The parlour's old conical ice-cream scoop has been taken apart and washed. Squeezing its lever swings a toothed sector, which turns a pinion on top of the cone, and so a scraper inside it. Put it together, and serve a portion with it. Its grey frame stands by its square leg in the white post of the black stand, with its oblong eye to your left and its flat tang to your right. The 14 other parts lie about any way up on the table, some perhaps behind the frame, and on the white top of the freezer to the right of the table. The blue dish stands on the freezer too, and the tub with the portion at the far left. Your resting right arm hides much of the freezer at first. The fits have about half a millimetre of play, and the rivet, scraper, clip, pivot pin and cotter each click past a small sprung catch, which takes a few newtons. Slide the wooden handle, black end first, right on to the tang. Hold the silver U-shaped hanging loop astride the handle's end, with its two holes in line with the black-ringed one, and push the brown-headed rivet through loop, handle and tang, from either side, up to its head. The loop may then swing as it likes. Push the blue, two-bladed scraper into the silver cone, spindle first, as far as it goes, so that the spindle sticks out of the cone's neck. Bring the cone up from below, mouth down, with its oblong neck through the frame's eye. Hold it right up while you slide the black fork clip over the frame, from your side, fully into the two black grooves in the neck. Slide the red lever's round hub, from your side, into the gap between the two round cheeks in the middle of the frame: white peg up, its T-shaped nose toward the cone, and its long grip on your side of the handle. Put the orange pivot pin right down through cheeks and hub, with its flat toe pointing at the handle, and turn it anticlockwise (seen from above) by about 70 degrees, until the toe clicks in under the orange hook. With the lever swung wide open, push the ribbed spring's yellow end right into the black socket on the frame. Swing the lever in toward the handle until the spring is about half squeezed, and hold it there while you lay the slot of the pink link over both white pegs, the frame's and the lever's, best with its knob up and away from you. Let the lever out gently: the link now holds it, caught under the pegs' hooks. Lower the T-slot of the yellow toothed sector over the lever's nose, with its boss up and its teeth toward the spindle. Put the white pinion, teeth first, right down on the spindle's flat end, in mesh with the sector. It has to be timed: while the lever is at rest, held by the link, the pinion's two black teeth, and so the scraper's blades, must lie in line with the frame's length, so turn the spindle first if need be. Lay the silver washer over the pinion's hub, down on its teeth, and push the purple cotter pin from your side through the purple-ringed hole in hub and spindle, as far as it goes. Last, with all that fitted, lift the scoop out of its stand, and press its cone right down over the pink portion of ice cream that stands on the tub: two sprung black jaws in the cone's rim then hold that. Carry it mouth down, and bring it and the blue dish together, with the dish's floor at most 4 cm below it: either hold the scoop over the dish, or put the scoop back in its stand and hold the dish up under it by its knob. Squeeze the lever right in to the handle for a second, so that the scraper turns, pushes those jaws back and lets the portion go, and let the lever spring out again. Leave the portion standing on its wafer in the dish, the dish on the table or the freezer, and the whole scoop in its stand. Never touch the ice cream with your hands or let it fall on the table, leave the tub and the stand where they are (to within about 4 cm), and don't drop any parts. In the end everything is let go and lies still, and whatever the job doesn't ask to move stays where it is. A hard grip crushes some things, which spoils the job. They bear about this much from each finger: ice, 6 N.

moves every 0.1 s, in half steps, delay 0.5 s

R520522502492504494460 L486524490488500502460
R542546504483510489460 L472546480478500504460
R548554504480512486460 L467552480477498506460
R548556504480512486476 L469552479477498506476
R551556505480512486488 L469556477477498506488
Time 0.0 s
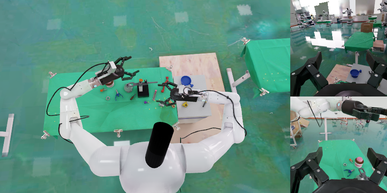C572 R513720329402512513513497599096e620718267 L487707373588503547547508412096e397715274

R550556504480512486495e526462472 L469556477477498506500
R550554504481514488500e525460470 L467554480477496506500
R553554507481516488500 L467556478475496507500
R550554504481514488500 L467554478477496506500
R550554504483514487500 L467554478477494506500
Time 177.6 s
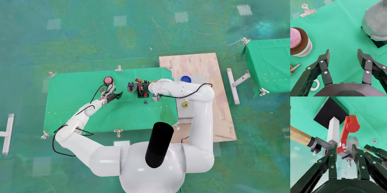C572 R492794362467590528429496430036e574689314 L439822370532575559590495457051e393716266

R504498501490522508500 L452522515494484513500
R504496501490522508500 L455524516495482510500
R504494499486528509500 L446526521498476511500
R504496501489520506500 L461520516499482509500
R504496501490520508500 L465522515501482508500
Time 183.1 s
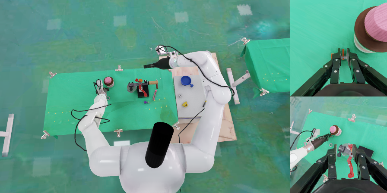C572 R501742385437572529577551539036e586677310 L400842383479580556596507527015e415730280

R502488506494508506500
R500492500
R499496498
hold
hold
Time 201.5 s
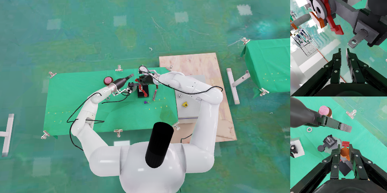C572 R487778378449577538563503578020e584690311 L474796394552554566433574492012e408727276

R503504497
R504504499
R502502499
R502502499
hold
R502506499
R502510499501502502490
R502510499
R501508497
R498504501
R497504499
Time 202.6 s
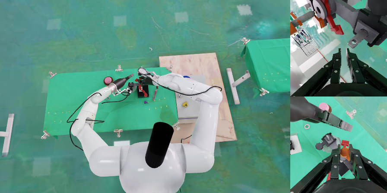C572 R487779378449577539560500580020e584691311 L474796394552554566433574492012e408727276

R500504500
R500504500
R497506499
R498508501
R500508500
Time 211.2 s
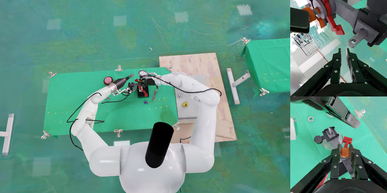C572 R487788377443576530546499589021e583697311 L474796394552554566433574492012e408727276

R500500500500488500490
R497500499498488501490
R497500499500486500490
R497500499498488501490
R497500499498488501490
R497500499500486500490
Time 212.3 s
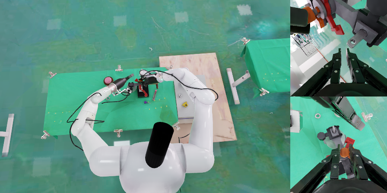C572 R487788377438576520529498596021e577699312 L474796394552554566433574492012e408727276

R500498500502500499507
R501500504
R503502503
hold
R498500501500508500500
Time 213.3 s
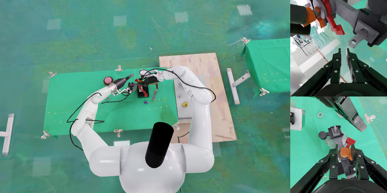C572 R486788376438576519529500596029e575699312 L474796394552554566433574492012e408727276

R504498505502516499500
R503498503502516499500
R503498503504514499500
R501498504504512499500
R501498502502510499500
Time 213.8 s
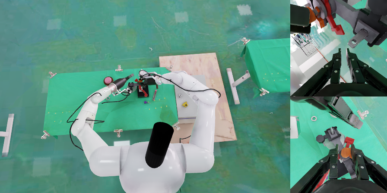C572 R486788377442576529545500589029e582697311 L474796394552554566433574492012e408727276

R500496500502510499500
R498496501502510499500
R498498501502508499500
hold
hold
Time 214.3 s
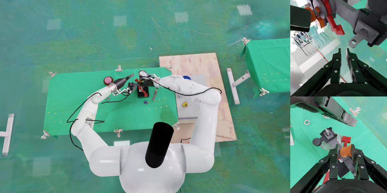C572 R487788377447576537557500582029e584694311 L474796394552554566433574492012e408727276

R499500496500500500472
R499500496500500500472
R499500498500500500482
R500500500500500500482
R500500500500500500482
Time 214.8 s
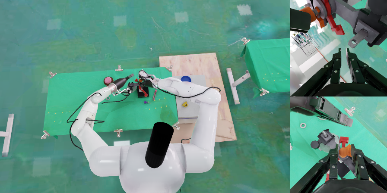C572 R487788378450576541563499578029e584693311 L474796394552554566433574492012e408727276

R500500500500496500490
R500500500500494500490
R499500498498494501490
R499500498500490500490
R498498501500490500490
R500500500498492501490
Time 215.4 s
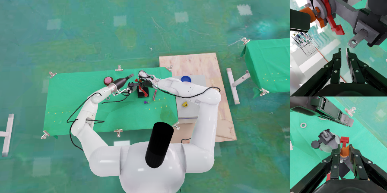C572 R487788377449576540561498579020e584693311 L474796394552554566433574492012e408727276

R500500500498490501490
R497500499498488501490
R497500499499488503490
R497500499501486502490
R499500498498486501490
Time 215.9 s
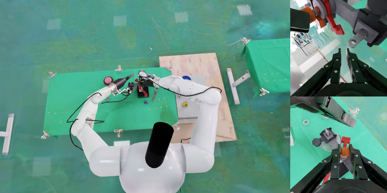C572 R487788377447576536554498584020e584694311 L474796394552554566433574492012e408727276

R499498498498486501490
R497498499499488503490
R497500499499488503490
R497500499500486500490
R497498499500486500490
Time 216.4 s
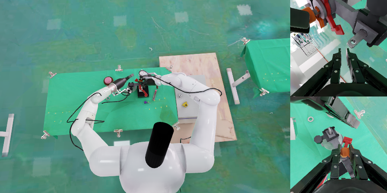C572 R487788377442576529543498590020e582696311 L474796394552554566433574492012e408727276

R497498499500486500490
R497498499499486503490
R497498499499492503490
hold
hold
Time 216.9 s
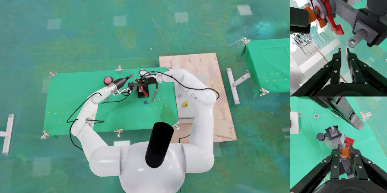C572 R487788377439576522532498595020e578698312 L474796394552554566433574492012e408727276

hold
hold
R498498501502498499514
R498498501500500500510
R499500503500500500508
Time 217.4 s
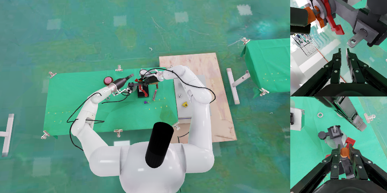C572 R487788377438576518526499596020e573699313 L474796394552554566433574492012e408727276

hold
hold
hold
hold
hold
hold
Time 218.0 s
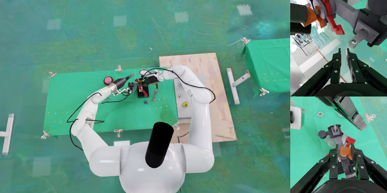C572 R487788377438576517526499597028e573698313 L474796394552554566433574492012e408727276

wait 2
R504492499
R509488497
R520480497
R526478495
R550486497499506492500
R574500499498512482500
R570504505498510484500
R567508504498512488500
R575518497493518487500
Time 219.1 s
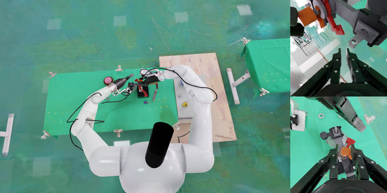C572 R488784376437576518526499597028e577696313 L474796394552554566433574492012e408727276

R570518499493516487500
R568516499492518490500
R570518494488524491500
R562518495491520493500
R561518493491518493500
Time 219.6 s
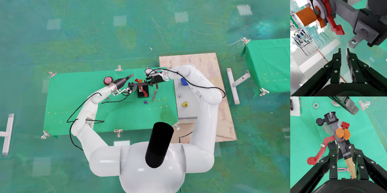C572 R504785375448583521537500593028e584691311 L474796394552554566433574492012e408727276

R569522491490522491500
R569524492490522491500
R567524491493520492500
R570526488491522493500
R573526489493520492500
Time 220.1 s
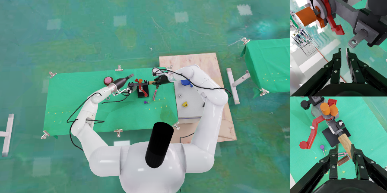C572 R518788374457588522554505584028e590688309 L474796394552554566433574492012e408727276

R572526487493522492500
R573528485493522492500
R576528486493522492500
R548516492495512493500
R547518488495512493500
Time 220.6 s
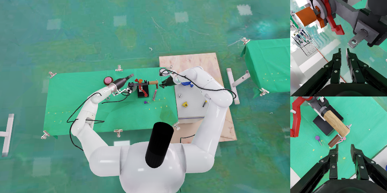C572 R535794372468592522570507571028e595687307 L474796394552554566433574492012e408727276

R558524484494518494500
R574532480493522492500
R548522487496514495500
R545522484496512495500
R557526482496518495500
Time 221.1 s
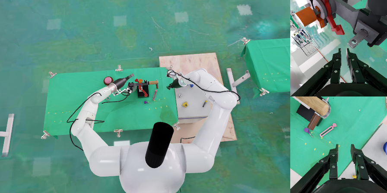C572 R548799369476595522581507558028e599686304 L474796394552554566433574492012e408727276

R574534476495520491500
R548522485496512495500
R543520485499512496500e514516486
R557528480498518494500
R574534474495520493500
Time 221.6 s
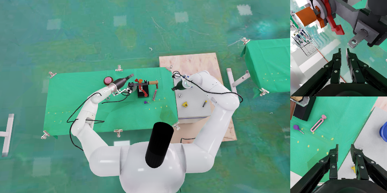C572 R562804366484596521589505544028e602687302 L474796394552554566433574492012e408727276

R545520484496512495500
R545522484498514494500
R556528478498518494500
R570536471496520495500
R546522481497512497500
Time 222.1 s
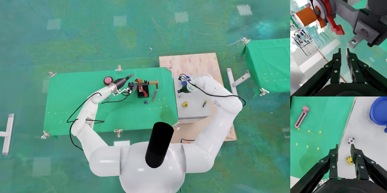C572 R576811361491598520595502531028e606690298 L474796394552554566433574492012e408727276

R545522482499514496500
R556528478501518496500
R572534468497520492500
R545522478498512494500
R541520483501514496500
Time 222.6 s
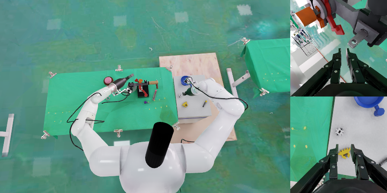C572 R588816357497598519598500517028e610692295 L474796394552554566433574492012e408727276

R556528478501520497500
R573536466501522496500
R547522477499514496500
R543522478501514496500
R552528479503520497500
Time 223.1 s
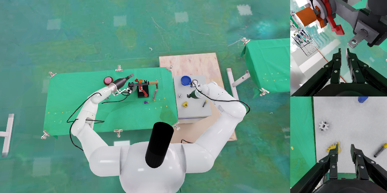C572 R598821354503598520600497502028e612694292 L474796394552554566433574492012e408727276

R567534468501522496500
R570534469503526497500
R565532473504526499500e515524471
R558530471503522497500e512524474
R547524477504524499500
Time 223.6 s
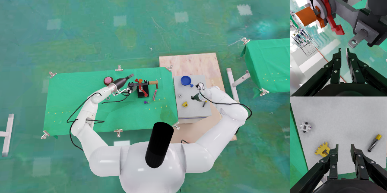C572 R611828349509598520599494485028e616697288 L474796394552554566433574492012e408727276

R536522483504520501500
R534518488503518501500
R527514486503514501500
R516508492503510501500
R513510493501508502500
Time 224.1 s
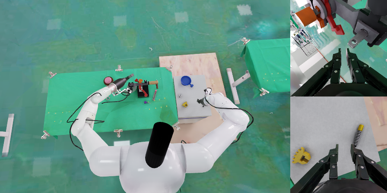C572 R625835343515597521593494463028e619701282 L474796394552554566433574492012e408727276

R514510497501508502500
R511512496501508504500
R509512495501508504500
R511512494501510504500
R509510495501508504500
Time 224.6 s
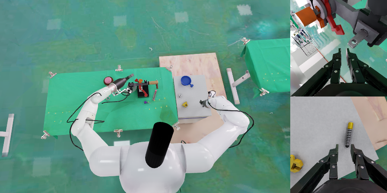C572 R632838341516596521588496452028e619703280 L474796394552554566433574492012e408727276

R503506497
hold
hold
hold
R503512501
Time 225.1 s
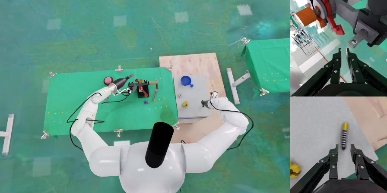C572 R634841340514597521584499446028e619705279 L474796394552554566433574492012e408727276

R504522505
R498524505
R496520506
R498514505500502500500
R497514503
R497514503
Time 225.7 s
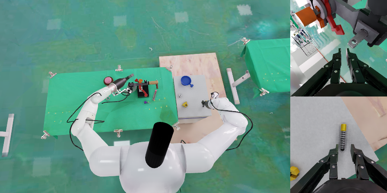C572 R635843340515597521584499445028e618706280 L474796394552554566433574492012e408727276

R499516503
R499512503
R496506501500500500472
R498502501500500500472
R500500500500498500483
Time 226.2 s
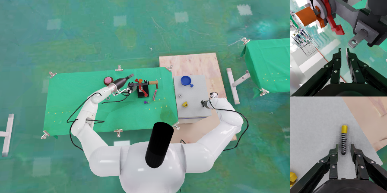C572 R635847342515597521583499445028e616710281 L474796394552554566433574492012e408727276

R499500498500498500489
R497500499500500500489
R499500498500500500489
R502500499
hold
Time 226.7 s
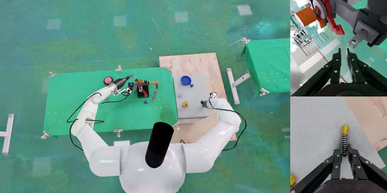C572 R635848342515597521584499445013e614711282 L474796394552554566433574492012e408727276

hold
hold
hold
R499494498502486495490
R499488498503474490490
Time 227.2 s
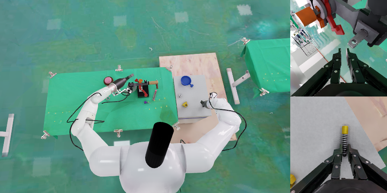C572 R635848342515597521584500445013e615711281 L474796394552554566433574492012e408727276

R504476492500466487490
R504468492500464487490
R492460490499462492490
R488454485496464495490
R476446485494464500490
R465442485493464505490
R447436489493468509490
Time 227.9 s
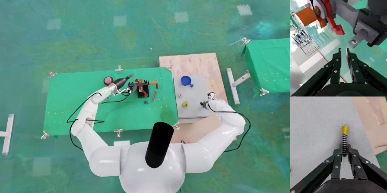C572 R633845341516595525593494465013e619706278 L474796394552554566433574492012e408727276

R435432489493470511490
R417432500495472517490
R411434502495474517490
R420444507496482514490
R429456508498486513490
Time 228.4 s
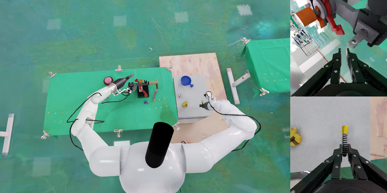C572 R625832336506597523600494499013e625697273 L474796394552554566433574492012e408727276

R434462506498486511490
R457476505498492507490
R455476510500492506490
R443472507499490509490
R428466513498488511490e490506519
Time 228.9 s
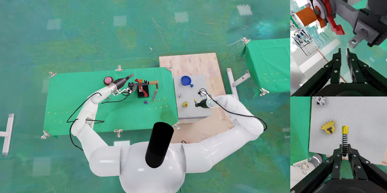C572 R605818336489598519598507520013e626691272 L474796394552554566433574492012e408727276

R457478509498492507490e493508511
R455482505500494506490
R444478505498492507490
R427470511499490509490
R453480512500494506490
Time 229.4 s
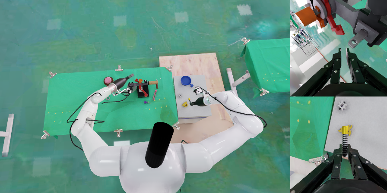C572 R591810337480597516595515528013e625690275 L474796394552554566433574492012e408727276

R455482510500494506490
R443478512498494507490
R425472516499492509490
R451482511500494506490
R455484510500496506490
